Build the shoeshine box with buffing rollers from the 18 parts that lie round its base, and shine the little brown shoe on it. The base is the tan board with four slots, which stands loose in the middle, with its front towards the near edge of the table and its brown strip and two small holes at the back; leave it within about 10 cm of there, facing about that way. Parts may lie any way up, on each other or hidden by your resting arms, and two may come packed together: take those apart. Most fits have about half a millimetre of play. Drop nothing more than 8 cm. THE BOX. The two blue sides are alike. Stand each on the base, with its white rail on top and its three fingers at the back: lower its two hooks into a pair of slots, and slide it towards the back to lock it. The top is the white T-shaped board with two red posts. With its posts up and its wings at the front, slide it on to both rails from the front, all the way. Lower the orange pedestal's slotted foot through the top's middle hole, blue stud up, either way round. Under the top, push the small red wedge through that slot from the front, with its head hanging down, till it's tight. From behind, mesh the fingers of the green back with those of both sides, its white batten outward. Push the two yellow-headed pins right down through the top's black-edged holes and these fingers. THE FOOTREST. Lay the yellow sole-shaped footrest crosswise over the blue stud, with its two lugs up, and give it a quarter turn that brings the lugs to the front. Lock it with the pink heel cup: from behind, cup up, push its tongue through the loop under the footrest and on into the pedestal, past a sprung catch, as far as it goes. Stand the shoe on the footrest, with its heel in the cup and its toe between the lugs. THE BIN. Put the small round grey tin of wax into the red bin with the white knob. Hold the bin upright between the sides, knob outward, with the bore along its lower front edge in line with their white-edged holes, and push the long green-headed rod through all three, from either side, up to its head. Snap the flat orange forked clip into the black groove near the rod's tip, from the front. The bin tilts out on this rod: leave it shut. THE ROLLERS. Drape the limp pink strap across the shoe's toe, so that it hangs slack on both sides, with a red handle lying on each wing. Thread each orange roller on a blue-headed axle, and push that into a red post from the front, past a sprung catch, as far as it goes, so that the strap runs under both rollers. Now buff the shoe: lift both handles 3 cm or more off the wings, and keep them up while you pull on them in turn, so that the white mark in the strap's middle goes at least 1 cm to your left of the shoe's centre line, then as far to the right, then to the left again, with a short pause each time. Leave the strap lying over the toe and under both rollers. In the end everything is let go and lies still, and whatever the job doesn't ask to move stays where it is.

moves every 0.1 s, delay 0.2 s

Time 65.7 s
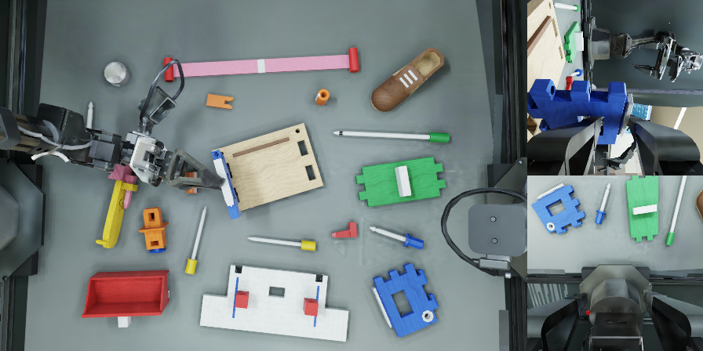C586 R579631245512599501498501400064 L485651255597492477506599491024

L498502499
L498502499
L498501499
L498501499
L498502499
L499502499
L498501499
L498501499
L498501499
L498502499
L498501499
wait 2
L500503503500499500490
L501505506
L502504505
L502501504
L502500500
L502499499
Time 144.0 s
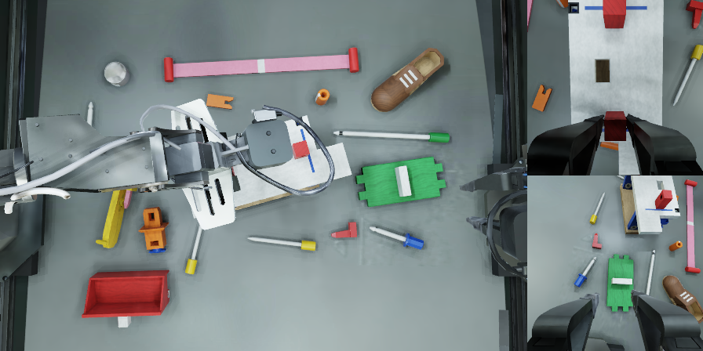C586 R562636252450586507515516402035 L486651259525597504473503596020

L497501510501497500490
L497502511501497501490
L498500508
L499500506501499500490
L500500503
L501500501501500500490
L501501498500501500490
L501500497
L501501499
L501500500
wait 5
L500500500
hold
hold
L500500500500500499514
L501499501500500499511
L500500501500500500509
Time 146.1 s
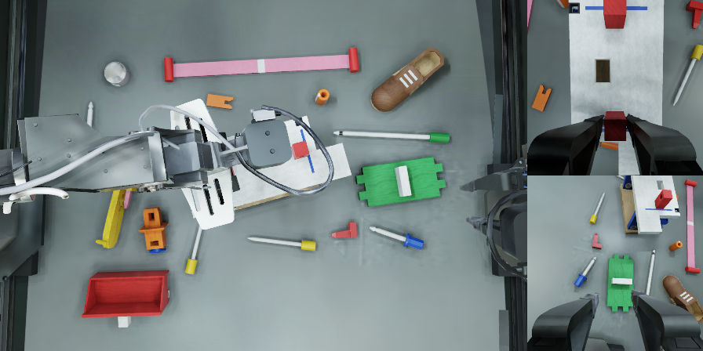C586 R562636252450586507515516402035 L486651259525597504474503596020

hold
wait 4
L497488498
L495474498500500499500
L493460495
L492453493500501498500
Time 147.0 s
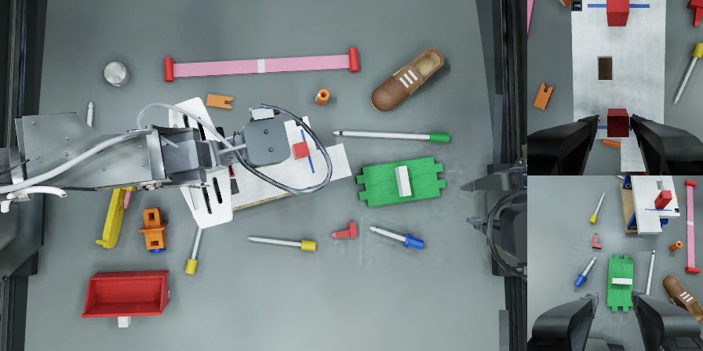C586 R562636252450586507515516402035 L484649260524597504474503596030

L483466483504514500500
L475480473508527503500
L472495466510537505516
L472505466511541506516
L474511470512542506510
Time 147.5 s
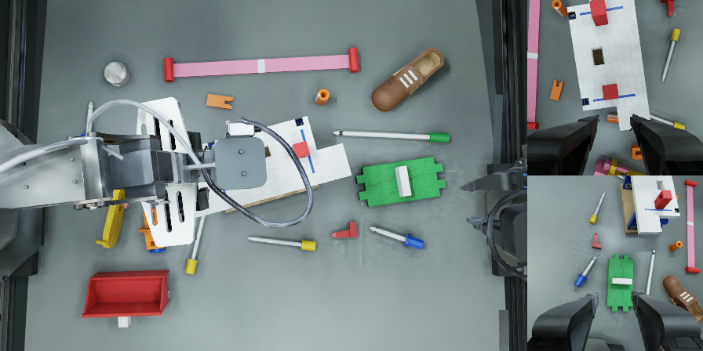C586 R562636252450586507515516402035 L477635255525597505494497600033

L475512471512542506500
L476514473511542507500
L477516473511542508500
L476523474511541510500
L475529473511541513500
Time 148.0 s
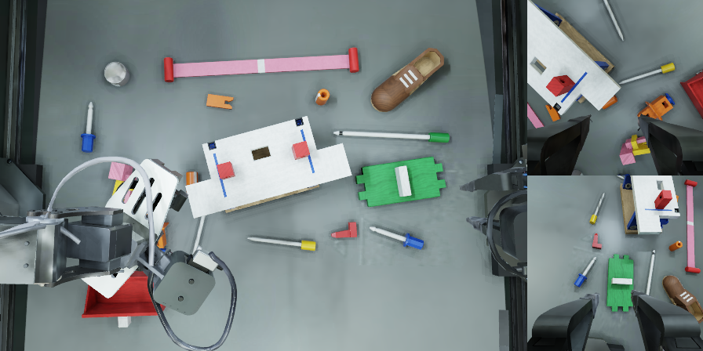C586 R562636252450586507515516402035 L465638244520598508557482580046

L474541474511539517500
L474549475511538521500
L476557479510532521500
L478561483508527520500
L486553493505515513500
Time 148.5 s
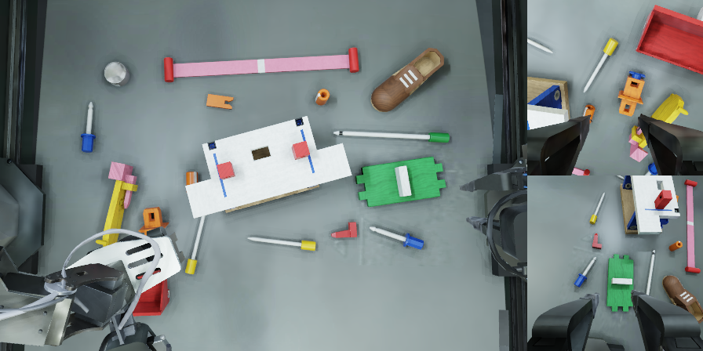C586 R562636252450586507515516402035 L454654233504599516597493524046

L490544501503506507500
L493528503502501504500
L495515502501500503500
L497506501
L497503500500500501500
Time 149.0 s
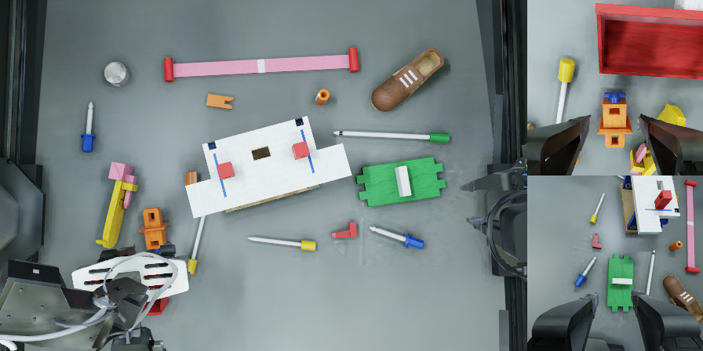C586 R562636252450586507515516402035 L452668232497598520599501511046

L497504500
L497503500
L497503501
L497503501
L496503501
